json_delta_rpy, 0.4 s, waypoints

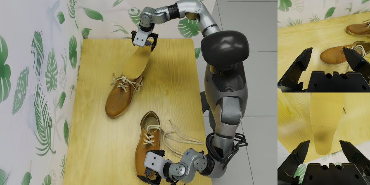R 295 -270 144, 9 15 -99, 93 -35 3, 81. L 280 284 166, 72 -32 -61, -33 -94 10, 82. Camera 291 575 1175, 1 -50 -86, -100 -3 0

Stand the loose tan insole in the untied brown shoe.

{"right": {"position": {"x": 3.5, "y": 6.0, "z": -40.2}, "rotation": {"roll": 1.2, "pitch": 0.8, "yaw": 0.0}, "grip": 1.00}, "left": {"position": {"x": 0.1, "y": 0.1, "z": -0.1}, "rotation": {"roll": 0.0, "pitch": 0.1, "yaw": -0.1}}}
